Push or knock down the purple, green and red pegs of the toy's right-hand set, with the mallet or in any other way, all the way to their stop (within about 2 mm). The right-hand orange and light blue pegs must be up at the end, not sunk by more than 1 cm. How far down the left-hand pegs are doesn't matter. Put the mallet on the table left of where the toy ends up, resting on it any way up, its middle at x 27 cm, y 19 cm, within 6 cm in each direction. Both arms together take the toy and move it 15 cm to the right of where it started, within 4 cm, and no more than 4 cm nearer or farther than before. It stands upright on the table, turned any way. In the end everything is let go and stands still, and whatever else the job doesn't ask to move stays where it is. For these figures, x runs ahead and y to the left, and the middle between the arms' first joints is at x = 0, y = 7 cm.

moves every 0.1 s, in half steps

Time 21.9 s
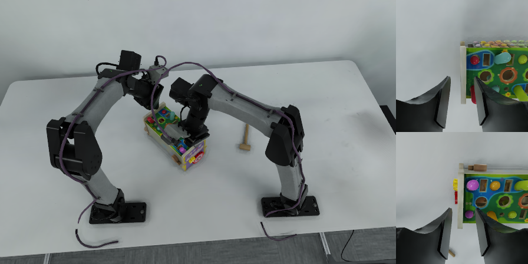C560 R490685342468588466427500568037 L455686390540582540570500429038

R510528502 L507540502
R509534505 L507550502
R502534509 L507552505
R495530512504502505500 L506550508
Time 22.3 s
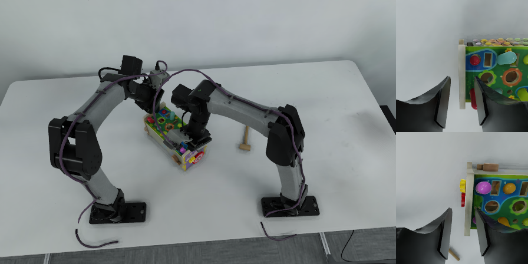C560 R492691340471588463427505568037 L454691389540583539570499429038

R490526513505502506500 L506538511
R490526513506502508500 L506526511
R492522512505502506500 L506518511
R492512512505502506500 L505518506
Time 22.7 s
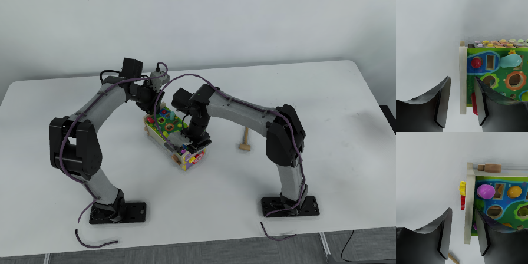C560 R492695341471588463427504568037 L454693389540582540570500429038

R490502513505502506500 L504520505
R495502509504502505462 L504520505498498501462
R496502508504502505462 L503518503497498500462
R498502507503502503481 L503516503497498500480
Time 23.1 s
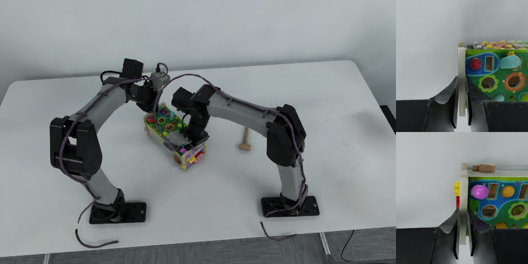C560 R491695342468588465427501568011 L455693389541582540570499429011

R504502502500500500489 L497514505500498503490
R504502502500500500489 L498514504500498503490
R504502502500500500489 L498514504500498503490
R503494500 L498506504
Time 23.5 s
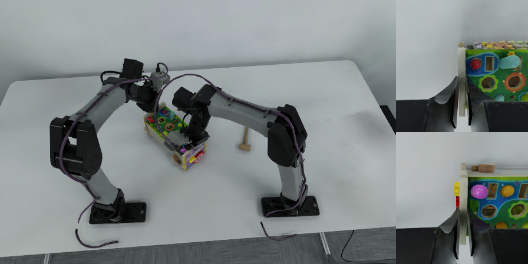C560 R491695342468588466427500569011 L455693390541582541571499429011

R502486499 L498498504
R502478499 L498490504
R502470499 L498482504
R502470499 L498484504
R502472499 L498484504
R500476497 L498484504
